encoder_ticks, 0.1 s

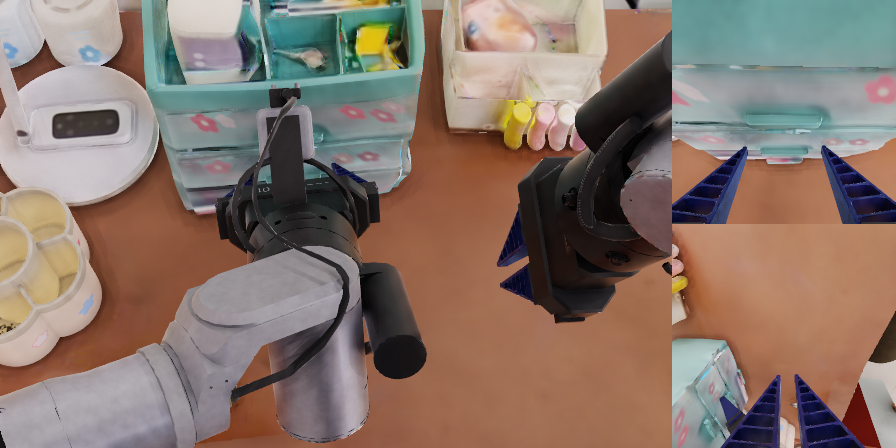R joints -49 -44 29 -100 -61 90 45, 426 -142 145, 17 17 -97, -98 1 -17, 17. L joints -65 24 -73 -77 4 66 0, 565 29 101, 82 0 -57, 0 -100 1, 75. Camera 143 38 859, 43 -5 -90, -11 -99 0
1490,1547,2383,914,1357,3074,2562,17,1314,2324,1222,1167,2096,2798,2050,75

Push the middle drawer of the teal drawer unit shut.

1490,1547,2383,914,1357,3074,2562,16,1308,2321,1225,1185,2101,2787,2054,75
